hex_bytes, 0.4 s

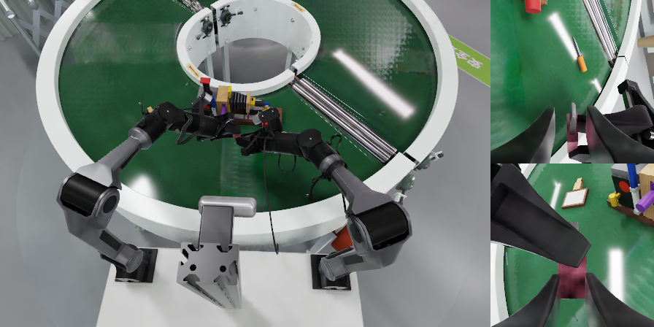R -2 723 467, -77 50 39, 61 40 68, 21. L -31 718 491, 78 59 21, 62 -78 -7, 26. Camera 921, 1 88 47, 100 -1 0

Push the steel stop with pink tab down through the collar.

800800800800800800FFF7FF800806800800800BED
